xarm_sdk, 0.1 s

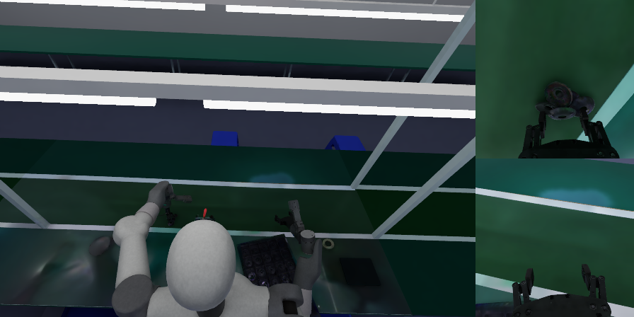R 468 -323 212, 80 20 -56, 28 -96 5, 70. L 535 345 31, -4 8 -100, -90 -43 0, 50. Camera -127 -54 1246, 70 -1 -71, 2 -100 3
right.set_servo_cartesian([468.4, -322.6, 212.2, 175.3, -55.7, 19.9])
right.set_gripper_position(850)
left.set_servo_cartesian([535.4, 345.0, 31.0, -179.8, 5.2, -64.7])
left.set_gripper_position(599)

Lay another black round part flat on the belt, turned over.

left.set_servo_cartesian([536.5, 344.3, 27.8, -179.8, 4.8, -64.6])
left.set_gripper_position(597)
